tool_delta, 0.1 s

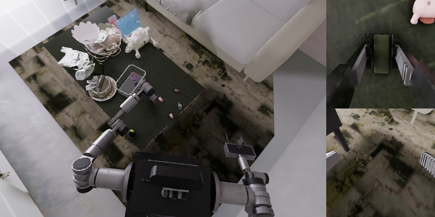R 487 1108 207, 12 61 78, 99 -2 -13, 92. L -66 1207 527, 15 98 13, 67 -1 -74, 29. Camera 1223, 1 94 34, 100 -2 0

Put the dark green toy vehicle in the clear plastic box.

R500500500500500500500 L504497477500500499471
